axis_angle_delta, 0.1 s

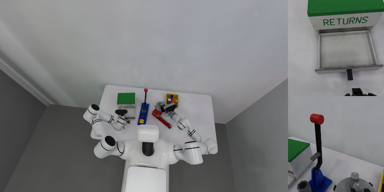R 443 -120 165, 72 35 -60, 44 -90 0, 19. L 314 208 70, 38 1 -92, 4 -100 0, 0. Camera -170 18 1379, 51 3 -86, 6 -100 0

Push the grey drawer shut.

right position: 0.0 0.0 0.0; rotation: 0.85 -0.38 -0.36 0.1; gripper: 0.7
left position: 0.1 0.1 -1.3; rotation: 0.13 -0.01 0.99 0.5; gripper: 0.0
